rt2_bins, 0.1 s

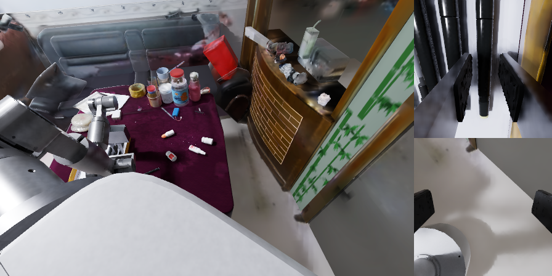R 361 -370 52, 43 1 -90, -2 -100 -1, 94. L 307 793 30, 0 0 -100, 63 -78 0, 23. Base. Head 34 49. Camera 50 36 870, 54 38 -75, 57 -82 -1

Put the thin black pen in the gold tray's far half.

0 128 128 128 128 128 128 1 128 128 133 128 128 128 197 128 128 128 128 128
